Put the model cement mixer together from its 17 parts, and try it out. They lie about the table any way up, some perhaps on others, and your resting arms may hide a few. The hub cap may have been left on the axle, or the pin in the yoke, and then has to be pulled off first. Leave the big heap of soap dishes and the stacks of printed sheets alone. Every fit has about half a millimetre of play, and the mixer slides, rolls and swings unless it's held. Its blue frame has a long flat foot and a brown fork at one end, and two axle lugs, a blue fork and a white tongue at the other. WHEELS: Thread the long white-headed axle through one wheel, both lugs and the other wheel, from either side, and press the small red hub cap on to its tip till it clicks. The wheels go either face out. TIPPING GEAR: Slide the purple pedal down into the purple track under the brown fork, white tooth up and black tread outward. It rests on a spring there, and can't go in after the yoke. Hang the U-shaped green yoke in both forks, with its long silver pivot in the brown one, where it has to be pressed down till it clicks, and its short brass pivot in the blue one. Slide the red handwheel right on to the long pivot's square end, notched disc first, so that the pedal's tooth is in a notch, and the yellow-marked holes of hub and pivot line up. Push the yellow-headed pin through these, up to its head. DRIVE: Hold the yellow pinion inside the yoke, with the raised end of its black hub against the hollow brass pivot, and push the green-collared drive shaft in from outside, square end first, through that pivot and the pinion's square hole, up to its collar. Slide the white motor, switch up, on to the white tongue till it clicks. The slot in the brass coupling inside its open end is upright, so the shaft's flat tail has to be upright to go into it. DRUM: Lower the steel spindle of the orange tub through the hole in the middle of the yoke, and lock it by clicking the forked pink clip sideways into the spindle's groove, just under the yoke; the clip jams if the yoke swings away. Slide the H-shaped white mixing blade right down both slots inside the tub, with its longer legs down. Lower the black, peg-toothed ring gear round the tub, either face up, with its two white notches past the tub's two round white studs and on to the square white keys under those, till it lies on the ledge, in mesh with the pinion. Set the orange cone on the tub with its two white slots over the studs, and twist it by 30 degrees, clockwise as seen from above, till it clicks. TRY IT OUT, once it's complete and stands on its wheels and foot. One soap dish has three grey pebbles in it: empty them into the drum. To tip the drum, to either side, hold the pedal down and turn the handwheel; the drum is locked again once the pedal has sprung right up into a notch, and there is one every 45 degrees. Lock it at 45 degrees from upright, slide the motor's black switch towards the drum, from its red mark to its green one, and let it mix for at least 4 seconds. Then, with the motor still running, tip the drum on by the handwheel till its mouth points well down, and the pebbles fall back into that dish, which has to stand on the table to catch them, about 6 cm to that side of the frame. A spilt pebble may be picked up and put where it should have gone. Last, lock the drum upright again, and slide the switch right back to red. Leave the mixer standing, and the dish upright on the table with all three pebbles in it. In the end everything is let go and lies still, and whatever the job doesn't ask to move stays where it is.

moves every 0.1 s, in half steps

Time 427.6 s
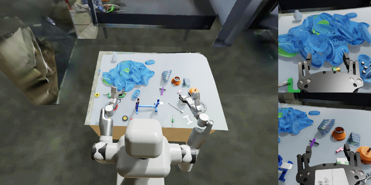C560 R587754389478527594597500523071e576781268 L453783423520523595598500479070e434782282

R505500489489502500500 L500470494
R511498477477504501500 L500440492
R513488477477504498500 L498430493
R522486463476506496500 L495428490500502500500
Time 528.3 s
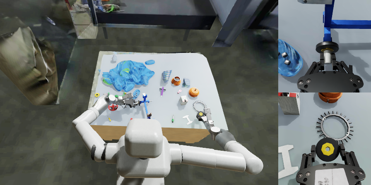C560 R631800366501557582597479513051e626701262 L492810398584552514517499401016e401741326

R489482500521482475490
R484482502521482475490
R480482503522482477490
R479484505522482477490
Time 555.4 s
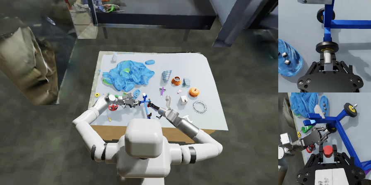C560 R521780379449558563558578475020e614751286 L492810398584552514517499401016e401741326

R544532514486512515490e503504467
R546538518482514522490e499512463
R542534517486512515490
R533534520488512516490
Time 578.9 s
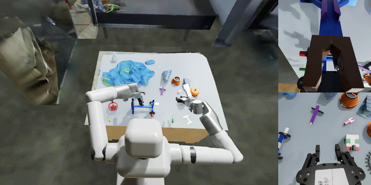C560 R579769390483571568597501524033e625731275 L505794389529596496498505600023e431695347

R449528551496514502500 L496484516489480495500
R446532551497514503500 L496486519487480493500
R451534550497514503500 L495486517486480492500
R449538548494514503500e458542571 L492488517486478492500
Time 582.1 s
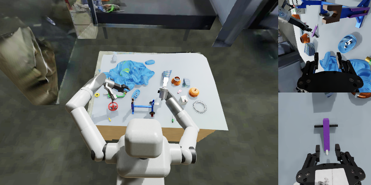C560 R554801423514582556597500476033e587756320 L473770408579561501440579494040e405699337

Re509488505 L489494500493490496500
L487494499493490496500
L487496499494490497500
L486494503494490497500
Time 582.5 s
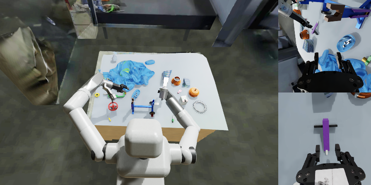C560 R554801423514581556597500476033e588755320 L471769408581558504443581485040e402699335

L486494500493490496500e483510489
L492496500496494499500e484516491
hold
L504498498
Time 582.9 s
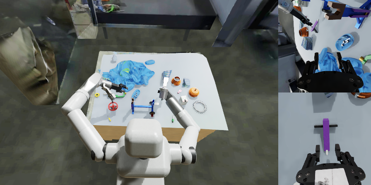C560 R554801423514581556597500476033e588755320 L469768408581558506444581481040e400700334

hold
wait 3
L484494502491488495500
L468486502483474492500
L452488501480470492500
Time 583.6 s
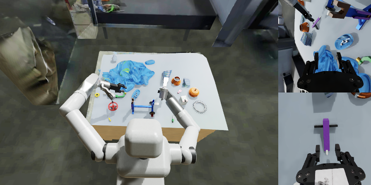C560 R554801423514581556597500476033e588755320 L466767409583555511451581468040e397699331

L455486498480470492500e458504460
L456488497479470491500e452516455
L462480497480468486500
L462486497481470488500
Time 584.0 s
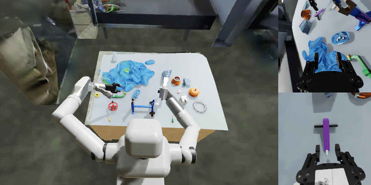C560 R554801423514581556597500476033e588755320 L457764409583551522466578447040e389700323

Re507488504 L460486493481470491500
Re509488505 L460488493480470489500e459518447
L462486491480470489500e459526445
L463486493481468488500
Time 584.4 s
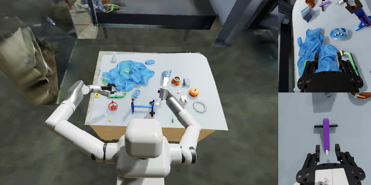C560 R554801423514581556597500476033e589754321 L449762408581550533485570430040e382702313

L466486490481470488500
L466486490481470488500
L466488490480470489500
L468490487480470489500
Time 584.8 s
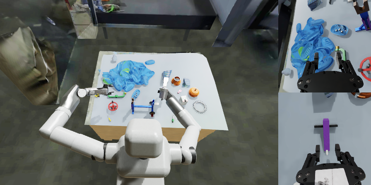C560 R554801423514581556597500476033e589753321 L442760406576549543507559420040e377703303

Re507488504 L468490487480470489500e480520445
Re509486505 L470492485480470489500e481522447
L473490485481470488500
L475492482481470488500
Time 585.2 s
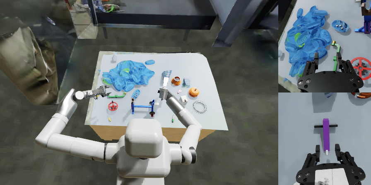C560 R554801423514581556597500476033e590752321 L436760403569551552530545416040e374707293

L474490484483468489500
L477490484483468489500
L481490482481470488500
L482492481481470488500
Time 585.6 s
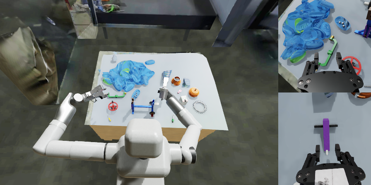C560 R554801423514581556597500476033e591752321 L431759399560554559552530420040e372710284

Re507488504 L482494481483470489500
Re509486505 L485496481483470489500
L487496479481470491500
L491496478481472491500
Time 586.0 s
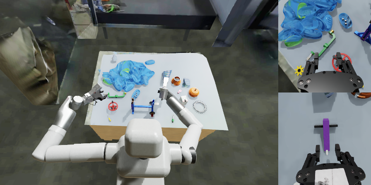C560 R554801423514581556597500476033e591750322 L428760395551559563570514430040e372713278

L495496482487476490500
L497498486490482493500
L498498493494490497500
L497496494497492497500
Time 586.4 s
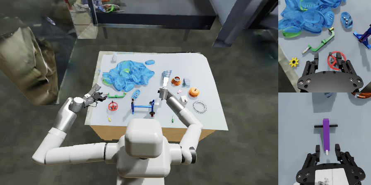C560 R554801423514581556597500476033e592750322 L427760392546562564578506438040e372714274

Re506488505 L497498492493488496500
Re509486505 L497500489491484495500
L500498489491486495500
L500500492494492497500
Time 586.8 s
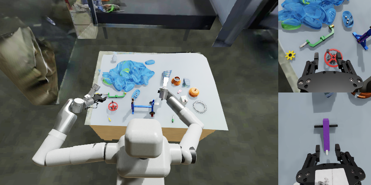C560 R554801423514581556597500476033e592748323 L426760390542564564584500445040e372715273

hold
hold
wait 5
R502518513
R505532524
